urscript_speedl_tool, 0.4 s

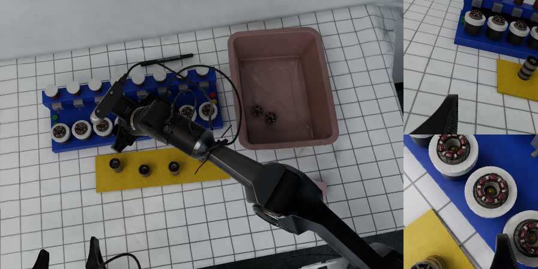R -177 866 302, -46 85 26, 50 1 87, 38. L -257 809 20, -12 37 92, 96 -21 21, 100. Camera 953, 0 95 30, 100 0 0

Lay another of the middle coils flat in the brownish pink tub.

speedl(in_tool([-0.014, 0.002, 0.020, -0.01, 0.01, -0.03]), a=5) # right
rq_move(156) # right
speedl(in_tool([0.000, 0.000, 0.000, 0.00, 0.00, 0.00]), a=5) # left
rq_move(0) # left
